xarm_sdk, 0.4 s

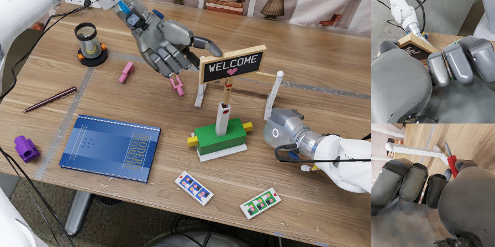R 541 -96 85, 67 -28 -68, -42 -91 -3, 12, tips -39 -154 232, -38 -173 231, -11 -138 135, 9 -142 131, 21 -151 119. L 498 102 338, -53 -85 3, -4 -1 -100, 66, tips -63 134 231, -64 215 230, -18 148 133, 0 151 127, 13 162 117. Camera 28 57 903, 51 11 -86, 20 -98 0
right.set_servo_cartesian([541.0, -96.5, 84.9, -177.1, -47.0, -26.8])
right.set_gripper_position(109)
right.move_thumb(-39.0, -154.0, 231.5)
right.move_index(-38.4, -173.5, 231.3)
right.move_middle(-11.4, -138.4, 135.4)
right.move_ring(9.3, -141.5, 131.1)
right.move_little(21.2, -150.9, 118.9)
left.set_servo_cartesian([498.2, 102.1, 338.3, -88.3, -1.8, 148.2])
left.set_gripper_position(594)
left.move_thumb(-62.7, 134.5, 230.9)
left.move_index(-64.4, 215.5, 229.7)
left.move_middle(-18.1, 147.6, 132.8)
left.move_ring(-0.4, 150.7, 127.1)
left.move_little(13.2, 162.0, 117.1)

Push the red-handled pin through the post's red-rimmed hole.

right.set_servo_cartesian([514.0, -64.6, 113.4, -180.8, -47.7, -9.8])
right.set_gripper_position(0)
right.move_middle(-11.3, -138.3, 135.5)
left.set_servo_cartesian([498.1, 102.0, 338.4, -88.3, -1.8, 148.1])
left.set_gripper_position(205)
left.move_thumb(-62.8, 134.4, 230.9)
left.move_index(-64.2, 215.1, 229.7)
left.move_middle(-18.0, 147.5, 132.9)
left.move_little(13.1, 162.0, 117.1)
